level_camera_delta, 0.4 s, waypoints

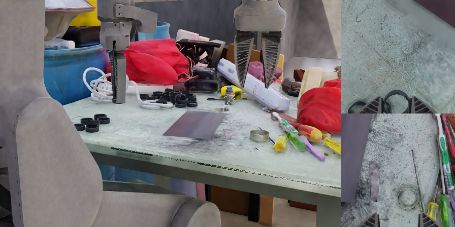R 182 192 1030, 1 99 15, 100 0 -6, 43. L -123 255 1157, 1 100 1, 31 0 -95, 29. Camera 329, 0 25 97, 100 -1 0

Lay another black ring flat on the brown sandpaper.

R500500500500500500501 L641506496500500501493
